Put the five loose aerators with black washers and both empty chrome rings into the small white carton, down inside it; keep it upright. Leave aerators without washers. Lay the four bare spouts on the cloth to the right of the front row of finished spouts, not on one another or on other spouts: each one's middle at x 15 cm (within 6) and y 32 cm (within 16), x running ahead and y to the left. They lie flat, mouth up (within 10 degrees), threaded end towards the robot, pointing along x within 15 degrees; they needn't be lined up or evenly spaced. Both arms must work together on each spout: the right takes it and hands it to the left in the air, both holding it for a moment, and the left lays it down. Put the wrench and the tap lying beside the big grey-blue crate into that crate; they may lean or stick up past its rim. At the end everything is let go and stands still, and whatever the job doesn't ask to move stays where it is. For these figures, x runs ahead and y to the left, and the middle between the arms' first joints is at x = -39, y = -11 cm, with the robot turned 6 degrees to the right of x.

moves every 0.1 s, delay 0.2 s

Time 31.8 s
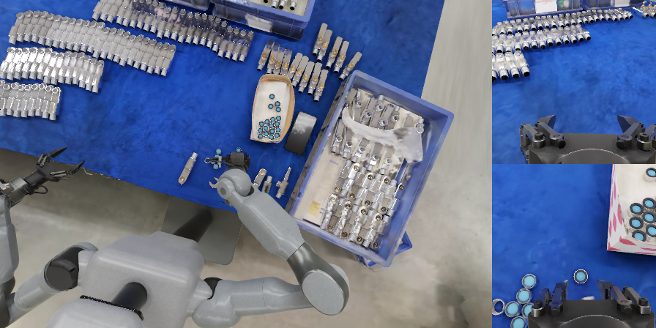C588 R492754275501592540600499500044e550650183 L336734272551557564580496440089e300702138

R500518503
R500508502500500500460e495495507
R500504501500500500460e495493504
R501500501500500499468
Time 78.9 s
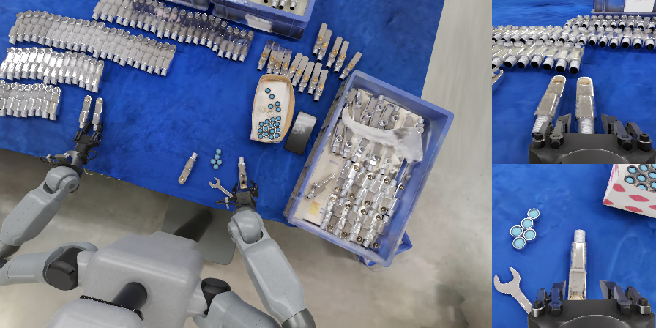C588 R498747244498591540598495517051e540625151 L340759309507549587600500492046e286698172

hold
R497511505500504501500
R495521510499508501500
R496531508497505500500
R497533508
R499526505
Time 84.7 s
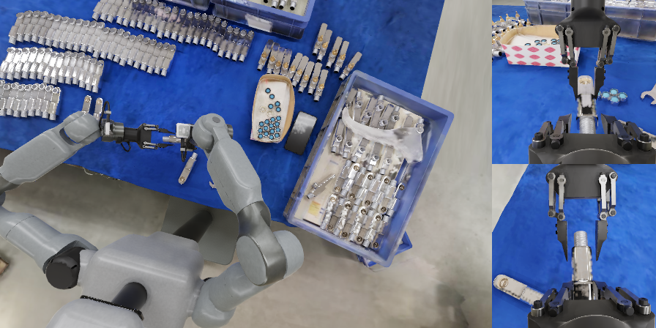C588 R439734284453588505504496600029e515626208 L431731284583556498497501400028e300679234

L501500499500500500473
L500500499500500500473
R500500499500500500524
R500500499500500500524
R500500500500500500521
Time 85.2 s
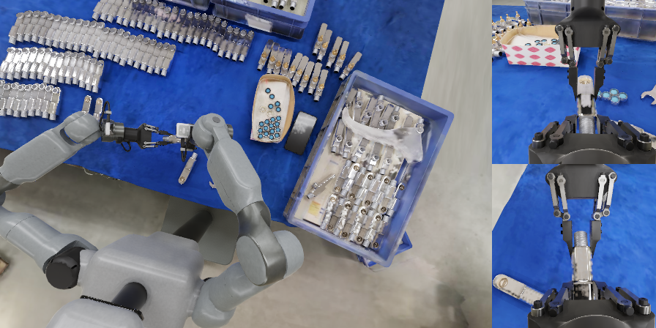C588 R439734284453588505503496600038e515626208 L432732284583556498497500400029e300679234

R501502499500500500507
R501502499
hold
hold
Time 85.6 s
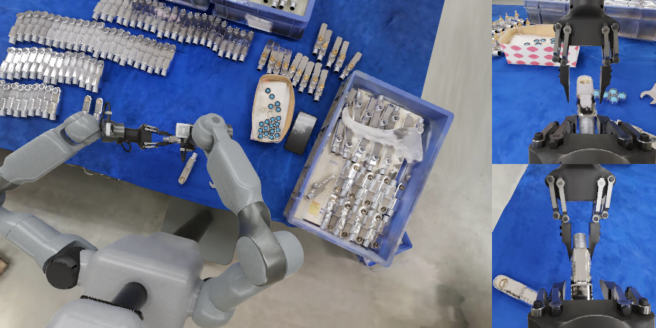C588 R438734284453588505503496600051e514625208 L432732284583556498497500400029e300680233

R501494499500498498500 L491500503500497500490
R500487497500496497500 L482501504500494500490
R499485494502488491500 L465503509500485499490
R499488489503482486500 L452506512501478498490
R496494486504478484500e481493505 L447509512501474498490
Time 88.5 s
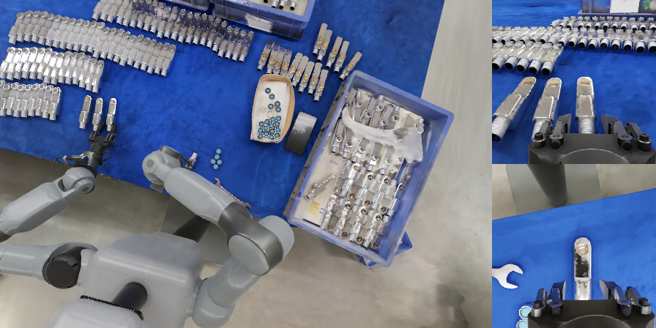C588 R439746255497600498410498543051e511630215 L354759308507549587600500492046e285685192

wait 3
R499511501
R497523501
R497532498
R498534497e503527518
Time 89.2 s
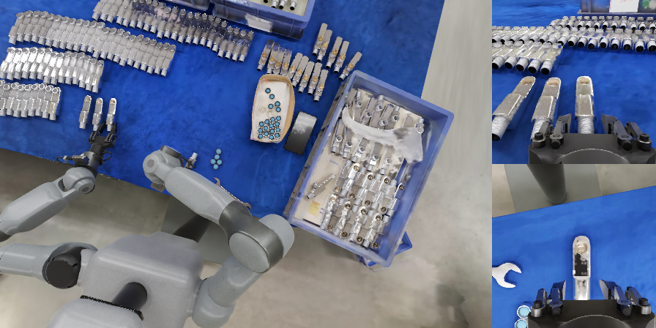C588 R438750256497600499410497544051e512633216 L354759308507549587600500492046e285685192

R499526496e507526515
R497518493
R499508497499500501460
R499504498500500501460
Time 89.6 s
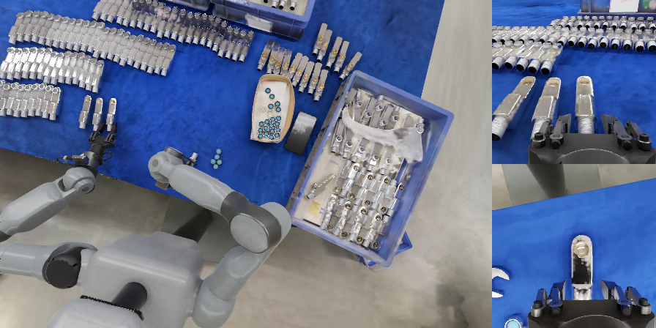C588 R438760256497600499410498544051e512639221 L354759308507549587600500492046e285685192

R500502499500500500460
R500502498500500500472e503506502
R500502498500500500472e503506502
R500502498499500500472
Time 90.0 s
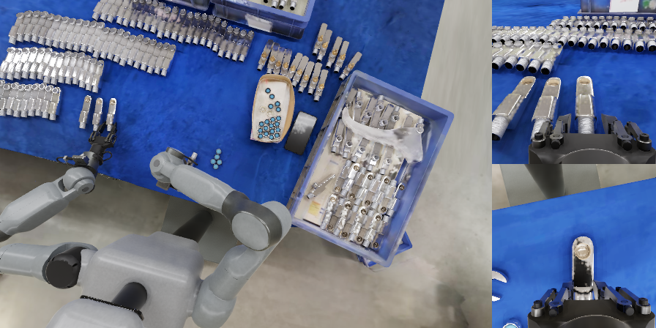C588 R438761256497600499410497544029e513641222 L354759308507549587600500492046e285685192

R500501498
R500502498
R500502498
R500501498
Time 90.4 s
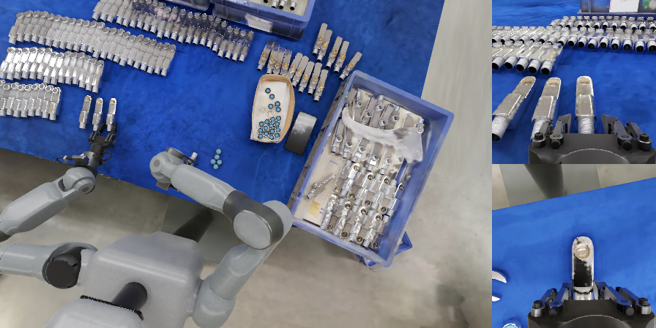C588 R438761256497600499410497544029e513641222 L354759307507549587600500491046e285685190

R501495499501497499490 L500493498
R502488501503494498490 L501487495
R503484506509487497490 L509471492502502499500
R504483511514481496490e506491490 L517461488503504498500
R505486510515479496490e512495489 L529459488504506497510
R504489509515478498490 L538464488504508497510
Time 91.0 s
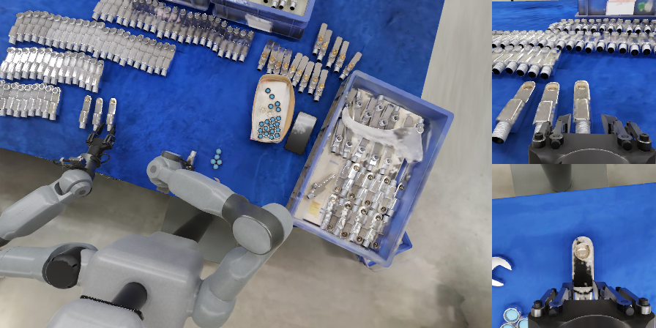C588 R439757258501599510404498527029e514638219 L357750304510548587599500489046e284686186

R504491509515477500490 L544470488504511497507
R507492509514477500490 L546474489504512497500
R508493510512476501490 L547479490503514498500
R508493510511476502490 L550481489502516498500
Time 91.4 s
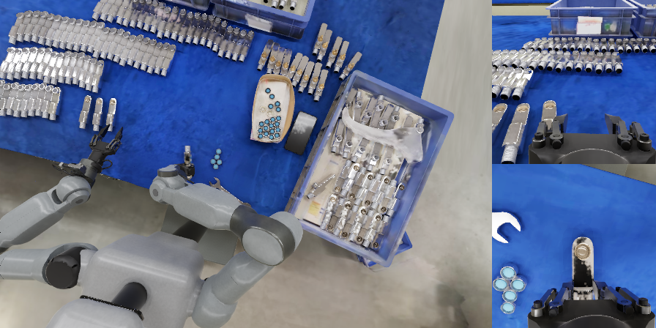C588 R441754263495595531400497492029e521638213 L374739299524544587597497475055e284687184

R509492511510477503490 L548482489501518499500
R509491510508476504490e541523472 L549483488500520499500
R509490512505476504490e537523473 L543485489500520500500
R509491512503476503490 L539487490499521501500
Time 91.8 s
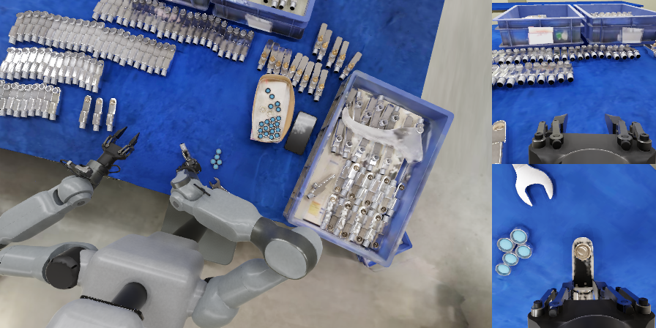C588 R442751267478589539412498453029e533642205 L395733293547543577586496450055e285687190

R510488516502476501490 L534488491498521502500
R509487515500476501490 L531488492499521503500
R507485517499476498490e490485503 L527489493499520504500
R507485516498476496490e475469512 L525490493498520505500
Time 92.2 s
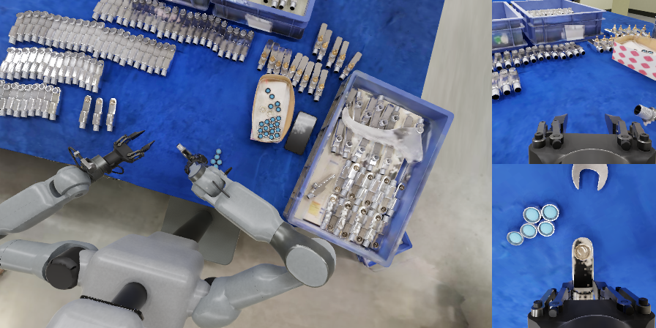C588 R444748270461589525441496419029e540645199 L413729286570548553562496422055e286685201

R508482517499475492490 L523490493499520505500
R508483517498476489490 L522491494500520505500
R504482516499476487490e446460522 L521492493499520506500
R503482515500476486490e440459520 L520492493500520507500
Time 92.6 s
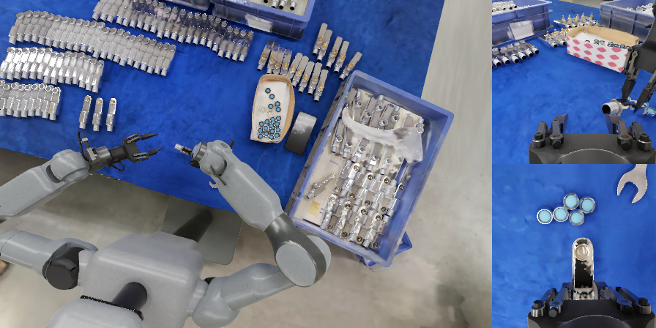C588 R447743273464593507470495405029e531638203 L422727281578554531538498408055e290682213

R505483513501479485490 L517492495501518506500
R503485513501482487490 L515493496500515505500
R500489509501487491490 L510494498500510503500
R499493507502493495490 L506495500501506501500
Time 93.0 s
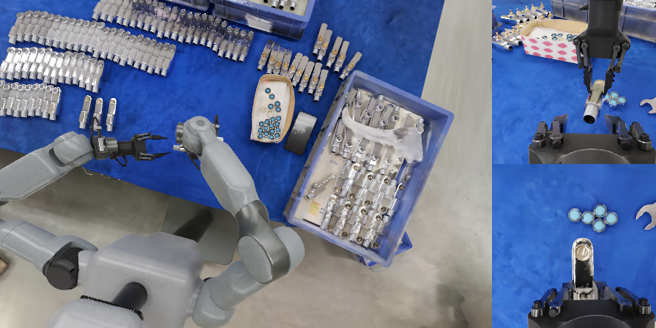C588 R449737277482598496502497400029e513627210 L430725277578563507510499401055e296677227

R499495504501497498490 L503497501e503490504
R499496503 L502497501e502491501
R499497503 L500498501
R499497502
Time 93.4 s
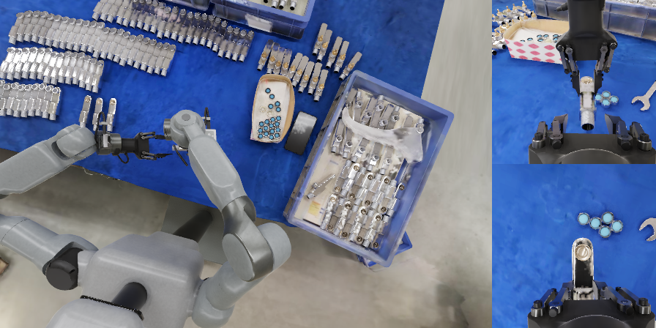C588 R449736277485599496506497400029e508625212 L431724277577563505506500400055e298674230

R499497502
R499498502 L500498501
R499499502
R500499501
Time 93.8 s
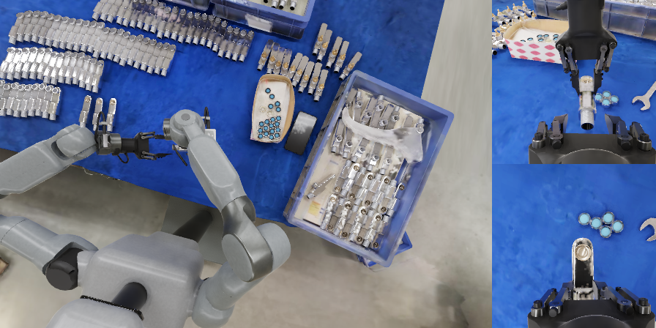C588 R449736278485599496506497400029e508625212 L431724277577563505507500400055e298674230

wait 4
L506507500
L513514500
L518519498
L520519499
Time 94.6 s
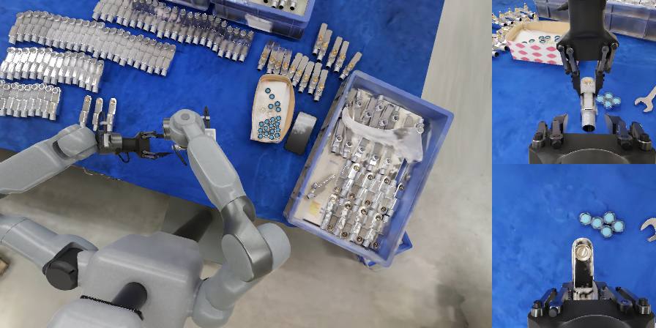C588 R449736278485599496507497400029e508625212 L434726277578563506507501400055e300673232

L515515499e512489514
L509510499e509488509
L504504501500500501460
L502502500500500501460
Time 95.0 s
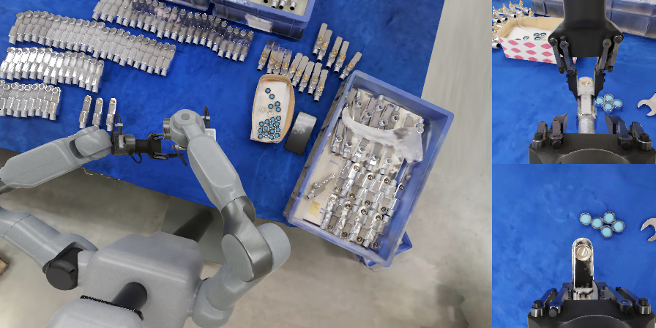C588 R449736278485599497506497400029e508625212 L440732277578563505507500400050e304671237

L501501500500500501460
L500501500500500500472
L500501500500500500472
L500501500500500500472
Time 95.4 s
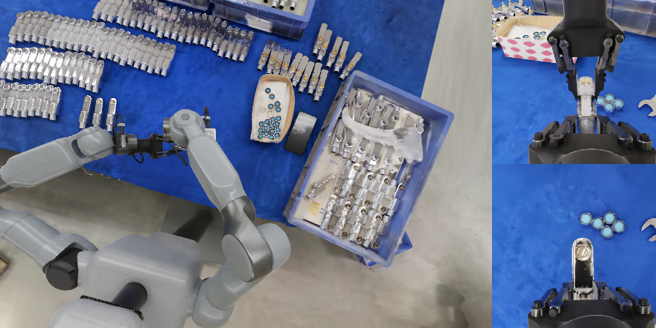C588 R449736278485599497506498400029e508625212 L441732277577563505507500400029e305670238

R499500499500500500524
R499500499500500500525
R500500500500500500521
R501501500500500500507
hold
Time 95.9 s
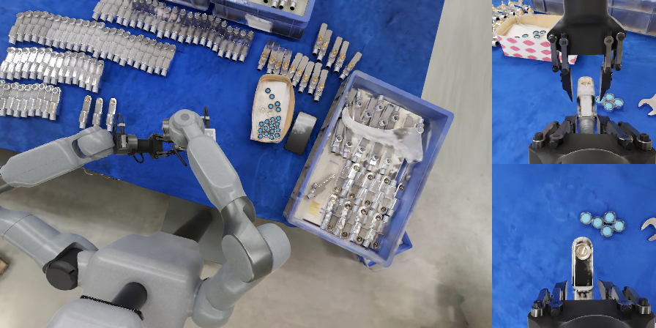C588 R448735278485599497507498400051e508625212 L440733277577563505507499400029e304670238

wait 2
R500493497499502501500 L492500502501497500490
R500485494498504503500 L484500503501495500490
R500485485497512509500 L466503507500487499490
R500490476497519514500 L453507513500479498490
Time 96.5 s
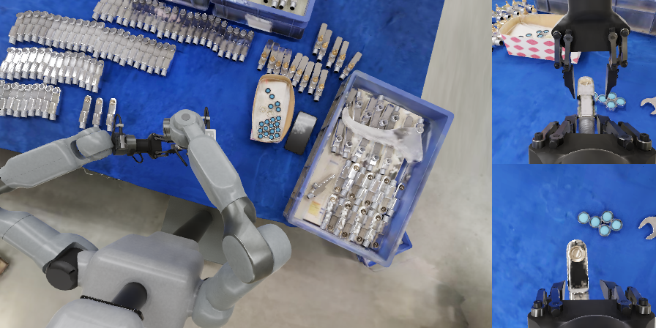C588 R448733277483599495504496400052e512625209 L437733278577563508510500401029e301673233

R504498472497524515492 L449509513500475498490
R505501472498526514492 L453508511501475497490
R506503473499527511490e532497455 L455509511501475497490
R507503474500528508494e522491452 L455511511501474497490
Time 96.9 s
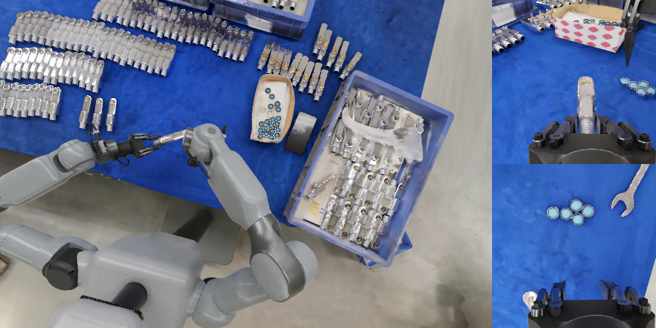C588 R449732266462592503467489406045e527626195 L414736287569560540549502413029e290682212

R512504477501529504500 L457512511501474498490
R510504477501528504500 L458512511501475497490
R509504478500528502500e499483461 L460513512502475497490
R509504480500528501500e484472465 L459515513502474498490
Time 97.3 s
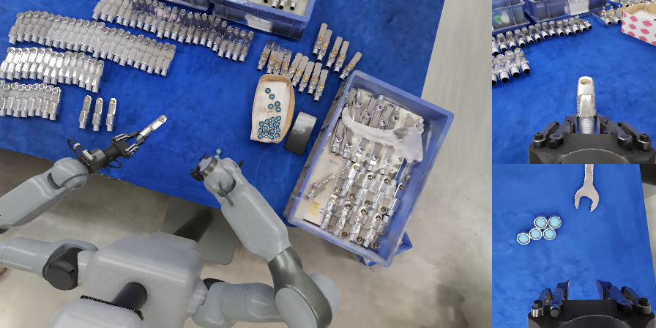C588 R452734259460590519435487425041e534624181 L396740294553556564576501435029e286688198

R513504483500528498500 L461518511502475498490
R512504482499528498500 L461520512503475498490
R512504483498528497500 L465528511502477498490
R512504484497528497500 L469533510502480498490
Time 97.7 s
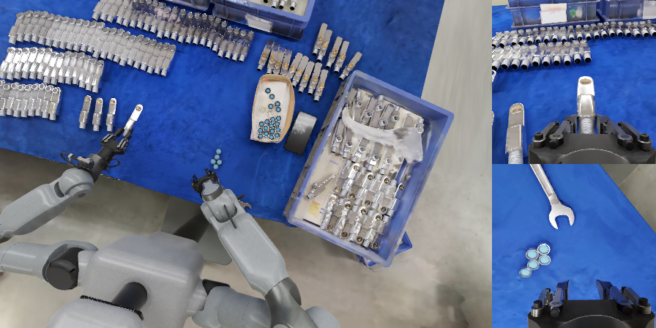C588 R457736251472589535407485466041e528615169 L376747302521550584597500475029e285688196

R512504486497527497500 L479531505500487500490
R512504487497527496500e475484499 L491526501499494501490
R512503487496527497500e478488503 L498515500
R509503487495526499500 L499509500
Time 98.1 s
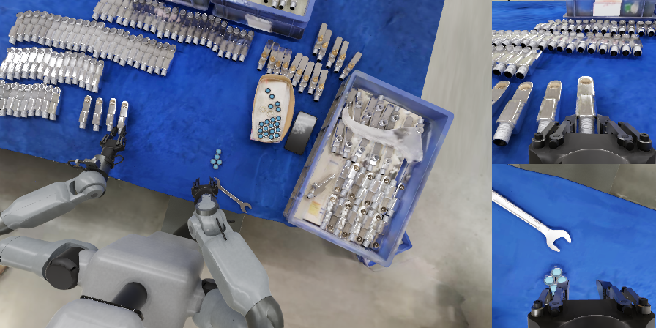C588 R462737247489592539401487504041e519608166 L369756304508549587600499492029e286685203

R511502490495527499500 L500504500501500500518
R511502491495527499500 L501502500501501500518
R511501493495527500500e491498512 L501503499499501500516
R511501493495527500500e498502514 L500503498499500501505
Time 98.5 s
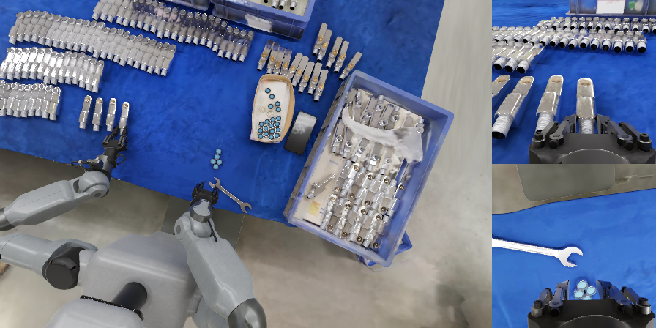C588 R467739240506595531414489550041e512605169 L368758304508548587600500492043e287684206

R508502492494528503500
R508502492495528504500
R510502493495528504500 L501501499
R511503493495527504500e507505508 L501501499
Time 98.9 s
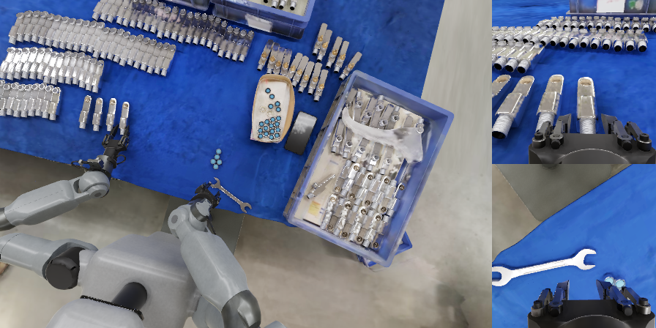C588 R471739236512597521439491579041e511605172 L368759304507549587600500492046e287684206

R511503494495528505500e508505505
R509503493496528506500
R511502495497529506500
R510503494497528507500
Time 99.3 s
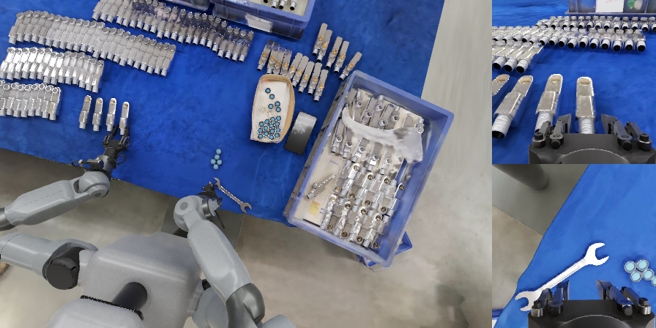C588 R475740232512599508477494597041e513606173 L368759304507549587600500492046e287684206

R510504495498528508500e502498488
R511504495499529508500e498496484
R515503496501529506500
R513504496501529507500
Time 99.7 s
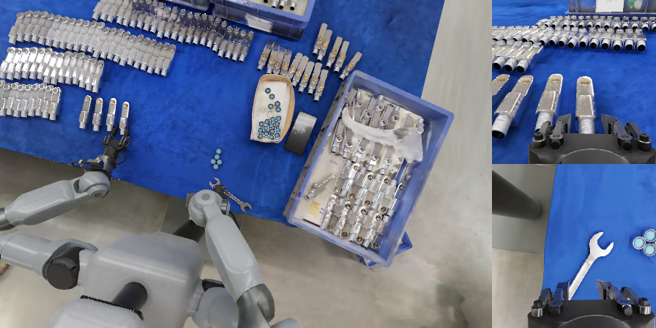C588 R479742229503600501520498598041e516607170 L368759304507549587600500492046e287684206

R509507494501525508500e503499483
R508508495502522507500e493494485
R510508496501515502500
R506509498501509501500
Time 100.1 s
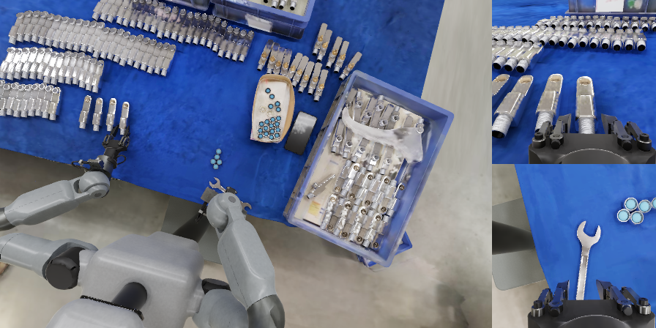C588 R482745227493600504555500584041e518607165 L368759304507549587600500492046e287684206

R502506499500504501500e488494503
R500503497e487493503
R503500499
hold
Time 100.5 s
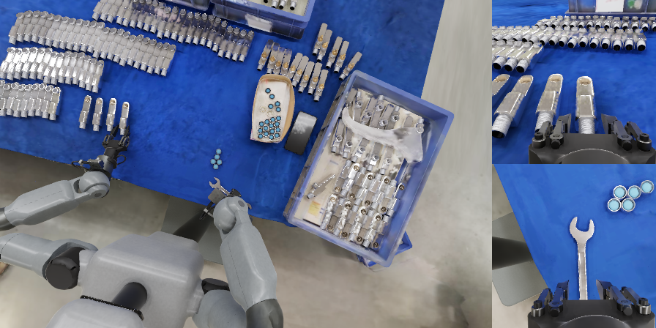C588 R483747226492600505561501579041e516606164 L368759304507549587600500492046e287684206

hold
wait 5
R500511501
R500523502
R499532498e485500537
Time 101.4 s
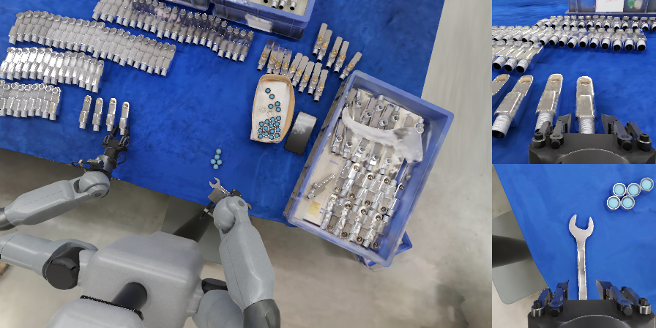C588 R484748228492599506561500579041e513605167 L368759304507549587600500492046e287684206

R497535496e483501541
R503527494498499498500
R500518494
R499510496499500500460
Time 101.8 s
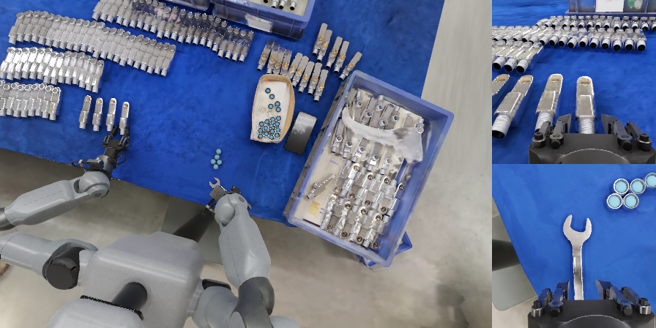C588 R483759229492599506561500579041e511606177 L368759304507549587600500492046e287684206

R499506496499500500460e494500507
R499503497499500500472e494499504
R501502497499500499486
R501502497499500500486
